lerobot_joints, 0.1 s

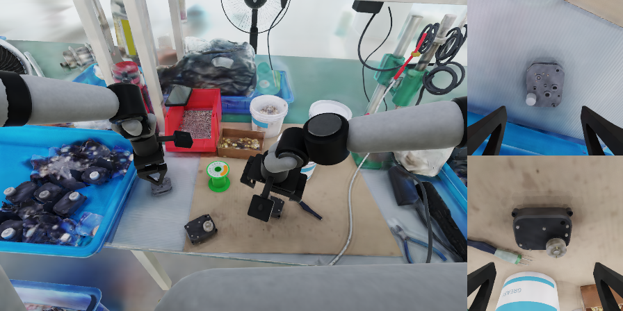R joints -69 43 -88 -121 -36 13 -70, 393 -37 83, 17 -7 -98, 41 91 1, 89. L joints -77 51 -90 -91 28 41 -45, 467 262 73, 0 -1 -100, -95 -32 0, 66. Torso joints 552. Base. Camera 63 59 546, 70 -1 -72, -2 -100 -1
{"right_j1.pos": -69.3, "right_j2.pos": 42.6, "right_j3.pos": -88.4, "right_j4.pos": -120.8, "right_j5.pos": -35.9, "right_j6.pos": 12.7, "right_j7.pos": -70.0, "right_grip.pos": 99, "left_j1.pos": -76.6, "left_j2.pos": 51.0, "left_j3.pos": -89.8, "left_j4.pos": -91.2, "left_j5.pos": 28.0, "left_j6.pos": 41.2, "left_j7.pos": -45.3, "left_grip.pos": 74, "t1.pos": 551.7, "forward.pos": 0.0, "left.pos": 0.0, "turn_left.pos": 0.0}

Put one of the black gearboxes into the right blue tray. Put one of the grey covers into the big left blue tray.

{"right_j1.pos": -67.3, "right_j2.pos": 41.4, "right_j3.pos": -89.9, "right_j4.pos": -118.6, "right_j5.pos": -37.8, "right_j6.pos": 12.7, "right_j7.pos": -68.8, "right_grip.pos": 99, "left_j1.pos": -74.0, "left_j2.pos": 49.8, "left_j3.pos": -89.8, "left_j4.pos": -89.3, "left_j5.pos": 26.7, "left_j6.pos": 39.3, "left_j7.pos": -44.4, "left_grip.pos": 76, "t1.pos": 551.7, "forward.pos": -0.1, "left.pos": -0.2, "turn_left.pos": 0.0}
